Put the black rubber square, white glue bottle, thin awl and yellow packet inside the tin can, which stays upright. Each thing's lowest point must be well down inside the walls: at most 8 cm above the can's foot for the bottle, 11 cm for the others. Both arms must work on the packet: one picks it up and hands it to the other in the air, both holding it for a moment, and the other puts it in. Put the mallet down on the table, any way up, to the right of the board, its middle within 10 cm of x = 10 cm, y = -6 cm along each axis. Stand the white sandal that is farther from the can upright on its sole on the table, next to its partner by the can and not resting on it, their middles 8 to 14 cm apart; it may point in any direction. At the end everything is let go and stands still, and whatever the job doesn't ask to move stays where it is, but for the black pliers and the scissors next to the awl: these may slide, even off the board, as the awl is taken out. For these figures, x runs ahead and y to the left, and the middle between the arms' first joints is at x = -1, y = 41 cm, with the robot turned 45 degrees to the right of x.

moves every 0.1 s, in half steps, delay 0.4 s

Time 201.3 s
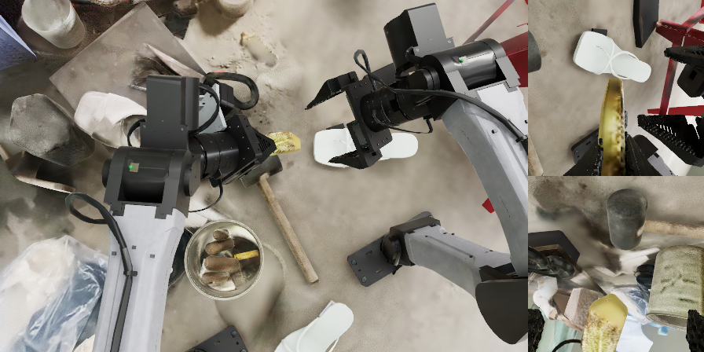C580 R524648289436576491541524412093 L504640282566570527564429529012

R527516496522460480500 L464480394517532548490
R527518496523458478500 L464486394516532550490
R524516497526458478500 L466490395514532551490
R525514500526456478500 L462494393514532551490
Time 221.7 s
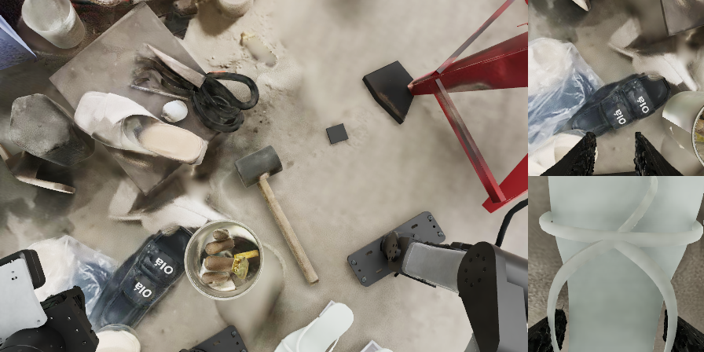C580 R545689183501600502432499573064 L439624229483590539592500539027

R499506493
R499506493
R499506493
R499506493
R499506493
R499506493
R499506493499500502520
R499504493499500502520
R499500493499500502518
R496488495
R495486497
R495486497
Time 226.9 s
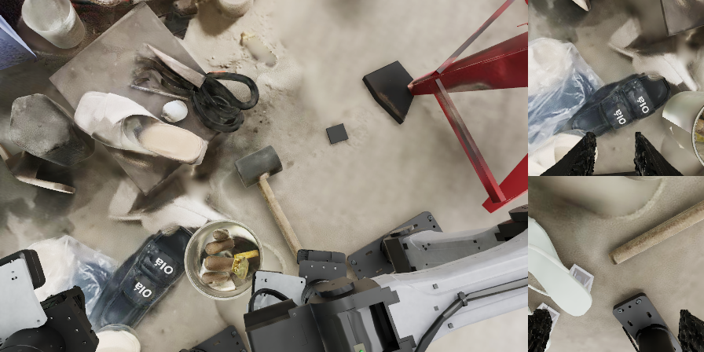C580 R520655229499600501511500599083 L439624229483590539592500539027

R519520578499524493500
R517524573498522492500
R519526569498522492500
R520530572497524494500
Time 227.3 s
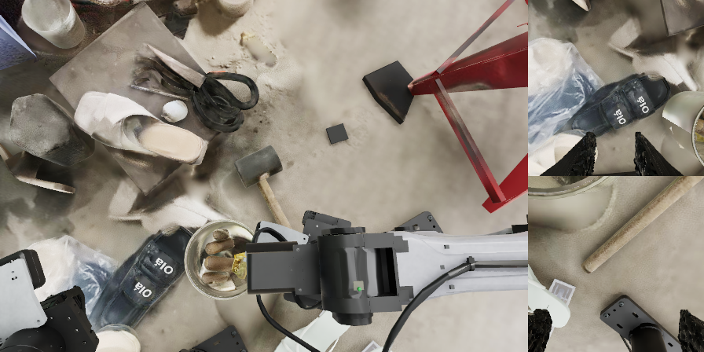C580 R519654241497600501530500595083 L439624229483590539592500539027

R519532567497522494500
R518540569497522496500
R515544569497522496500
R511546567496522498500
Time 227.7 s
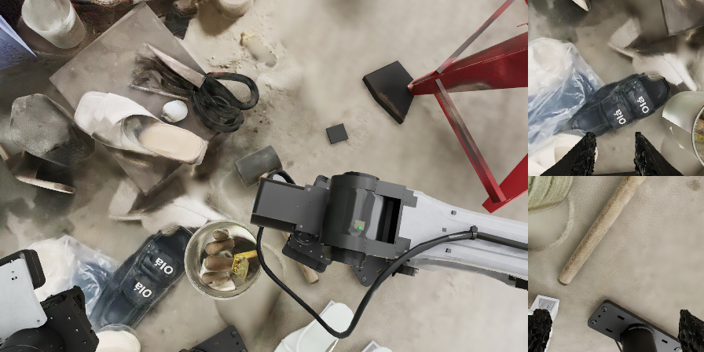C580 R522654255498600501548500588083 L439624229483590539592500539027

R508550570498524499500
R510558574498524499500
R510558569498524499500
R513560573499524502500
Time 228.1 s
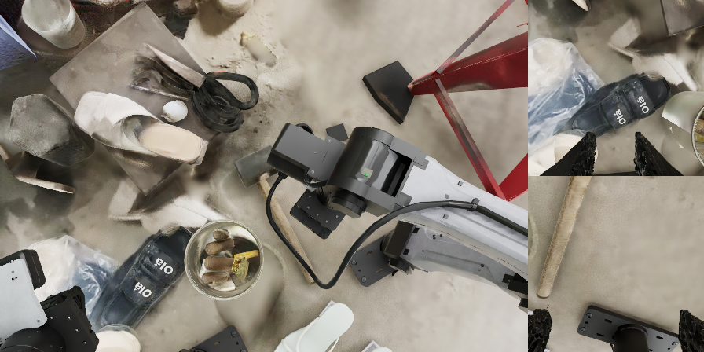C580 R527657266501600501563499577083 L439624229483590539592500539027

R513560577501526503500
R513558573501526503500
R514560576499526502500
R515560574499526502500
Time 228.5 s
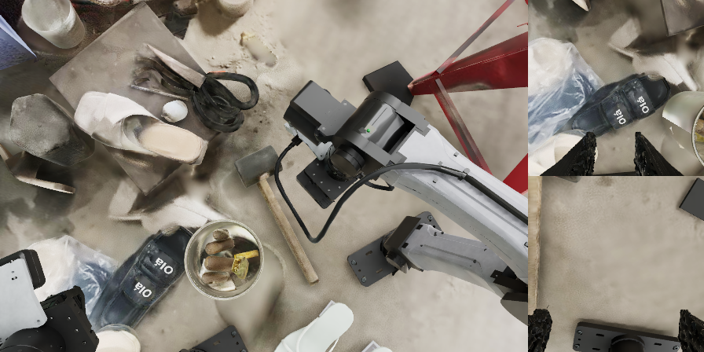C580 R532662276502600500576499565083 L439624229483590539592500539027

R516560572499524502500
R506548551501514503500
R503544545501512503500
R501542539499510502500
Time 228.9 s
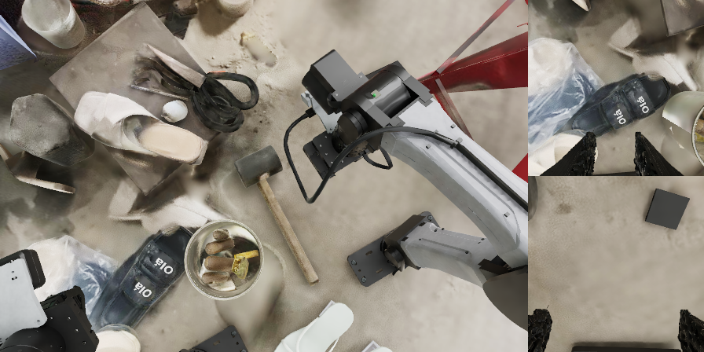C580 R536667287502600500587499550083 L439624229483590539592500539027

R506544540497512501500
R503540536499512502500
R500532534501510503500
R499530531501510503500
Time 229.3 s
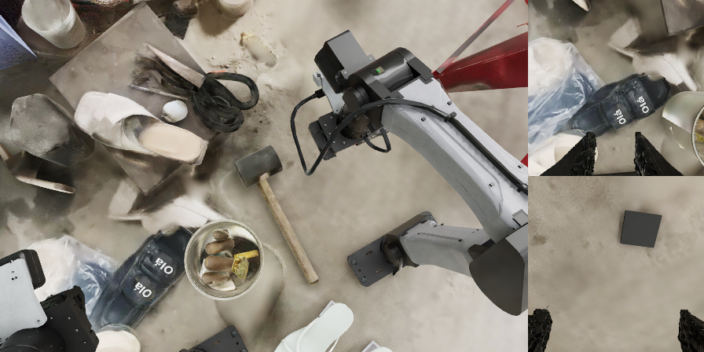C580 R539671294501600500592499540083 L439624229483590539592500539027

R500530530501510503500
R499528531501510503500
R499528531501508503500
R496526528501506503500
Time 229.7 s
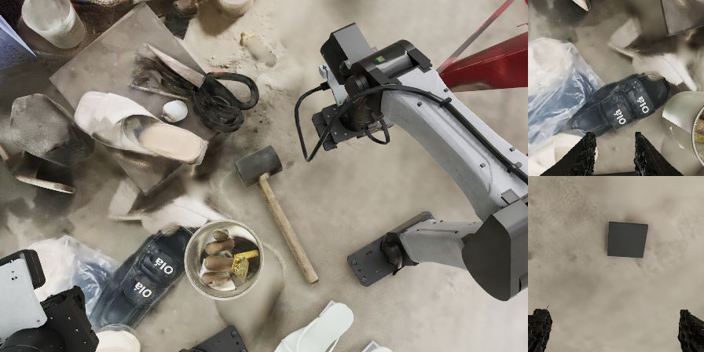C580 R541674298502600499594499534083 L439624229483590539592500539027

R493522526
R490518522
R491518520
R492518519
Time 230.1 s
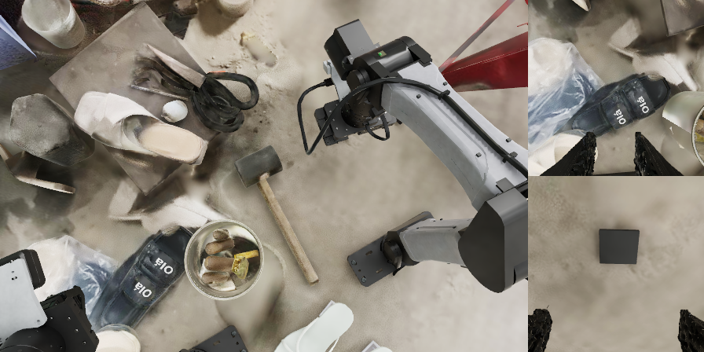C580 R542676300502600498595498530083 L439624229483590539592500539027

R492518519
R491514516
R493508510
R495502504
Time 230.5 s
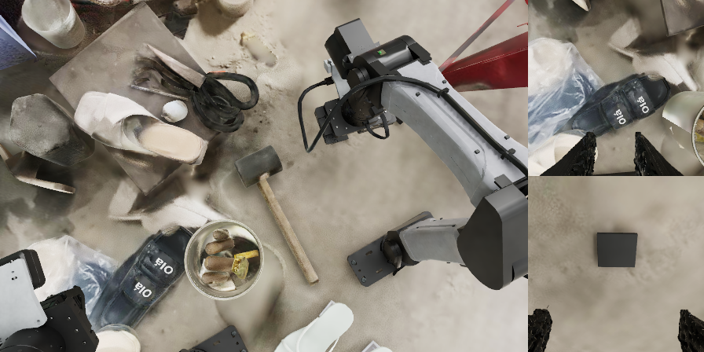C580 R542676300502600499595498530083 L439624229483590539592500539027

hold
hold
hold
hold
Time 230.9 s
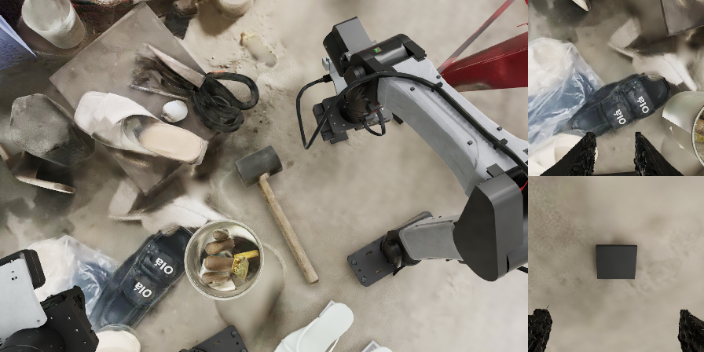C580 R541678303502600500596498529083 L439624229483590539592500539027

R501518498500500500480
R502534501500500500480
R504558500497500501490
R508572493
R507572492
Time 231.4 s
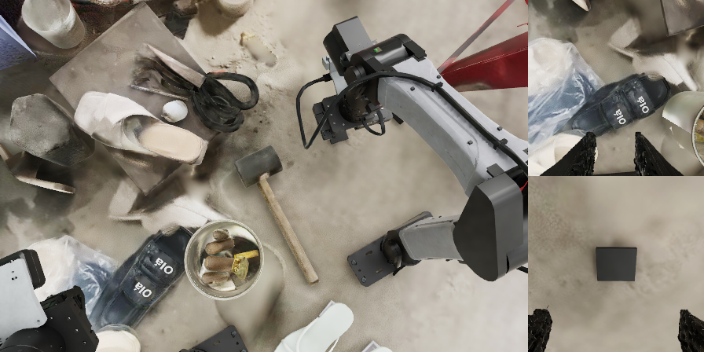C580 R541678303501600500596499529079 L439624229483590539592500539027

R503548495
R500540496
R503536495500494500500
R504540488498494499500
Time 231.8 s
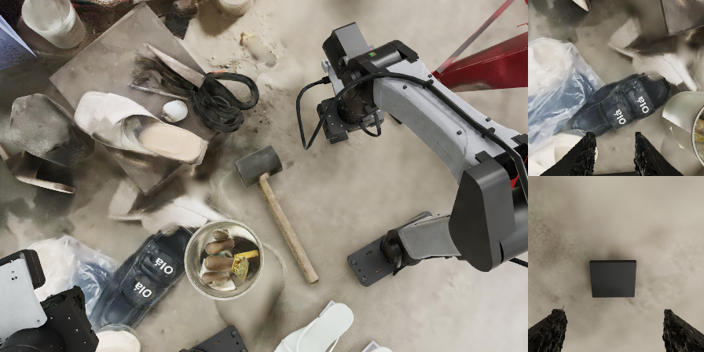C580 R542685304502600500596498528064 L439624229483590539592500539027

R505538487496494500500
R505536487496494500500
R507532488496494500500
R506532485496494500500
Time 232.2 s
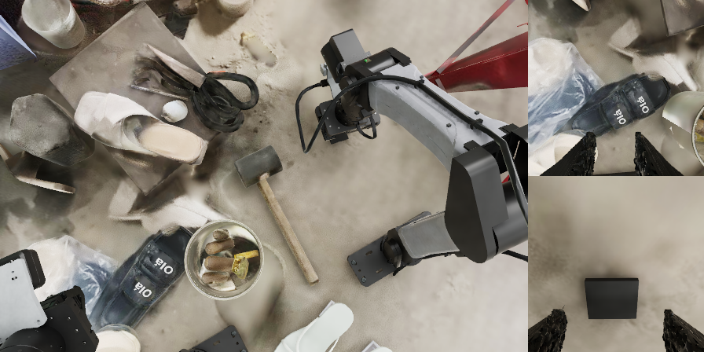C580 R542690305501600501596499528064 L439624229483590539592500539027

R506532485496494500500
R505528482496494500500
R505522482494496499500
R505516482494496499500
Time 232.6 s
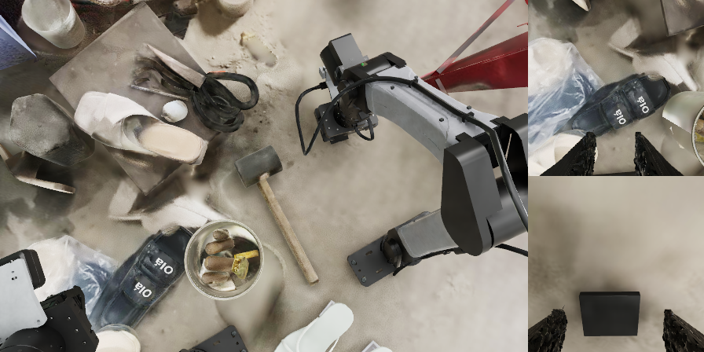C580 R542694306501600502596499528064 L439624229483590539592500539027

R505514482494496499500
R505514482494496499500
R505512482496496500500
R505512482496496500500
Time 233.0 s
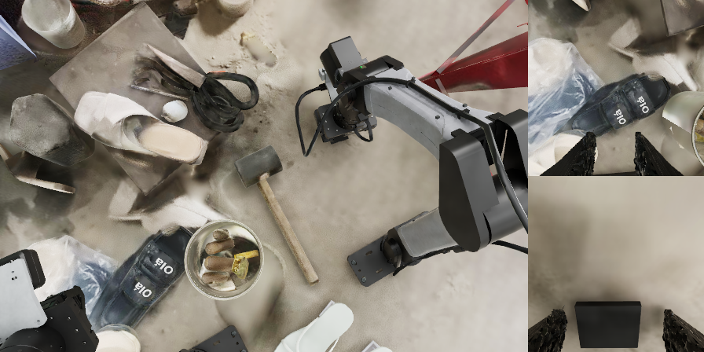C580 R542696306501600502596499528064 L439624229483590539592500539027

R505510487
R506508485
R506510485
R506508485
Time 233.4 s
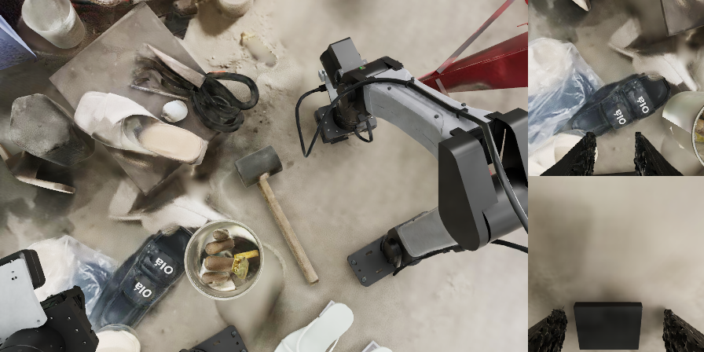C580 R542696306500600501596499528064 L439624229483590539592500539027

R506508485
R506508485
R506510485
R506508485
R506508485
R506510485
R506508485496498498460
R506508485496498498460
R506508485495498497460
R504508484495498497461
R504508484495498497461
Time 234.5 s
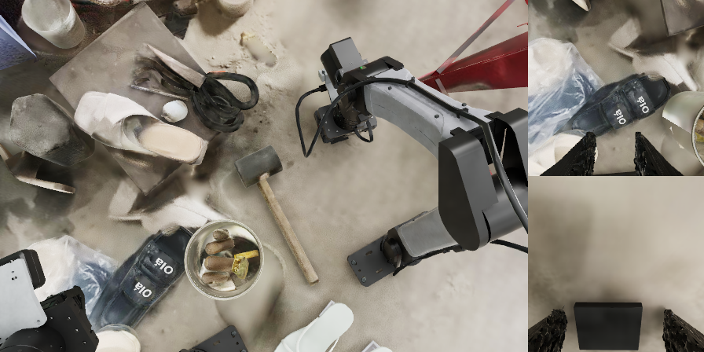C580 R542696306500600501596500529054 L439624229483590539592500539027

R504506484495498497461
R504482484496492498490
R504456484496488498490
R495420472496478498490
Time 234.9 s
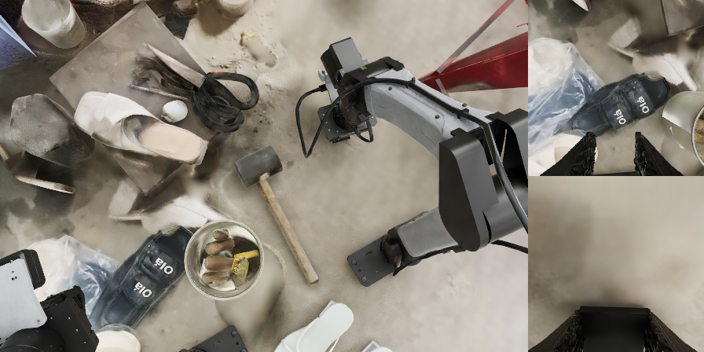C580 R542696306500600502596499529039 L439624229483590539592500539027

R485382465500472500490
R466364454505468503490
R450368432504464502490
R444384406498464499490
R445394395496468498490
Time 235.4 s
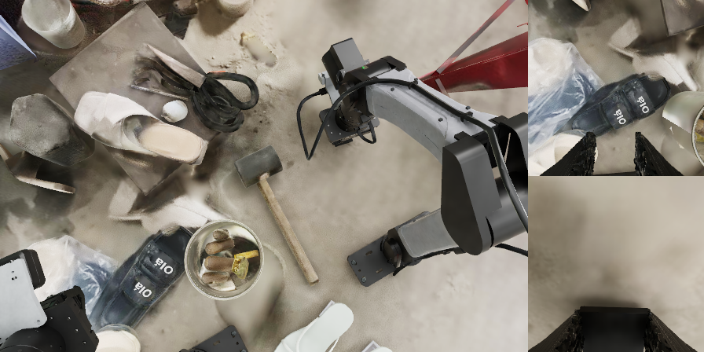C580 R542693303501600499594499534039 L439624229483590539592500539027

R446394394498472499490
R448394395500476500490
R449396397500478500490
R450398398502480501490
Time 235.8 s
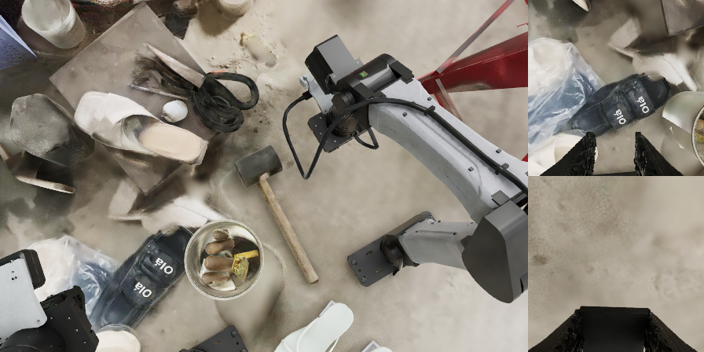C580 R533676296498600503585500553039 L439624229483590539592500539027

R455416407503484499490
R461430416503486499490
R468444428501490498490
R464458435502492496490
